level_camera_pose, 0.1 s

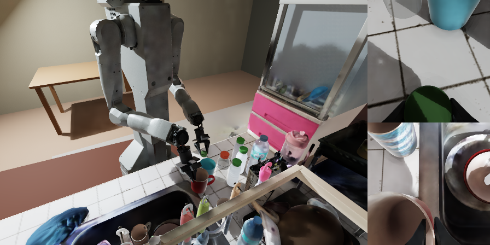R 44 685 535, 29 84 -45, -89 7 -45, 9. L 125 783 811, 18 69 -70, -97 1 -24, 43. Base. Camera 822, 0 56 83, 100 0 0
R511671384529584455411507455009 L531696453518569430403501476043 B500500500

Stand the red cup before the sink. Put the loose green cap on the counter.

R497672387528585455411506455000 L535696447520569430404501473000
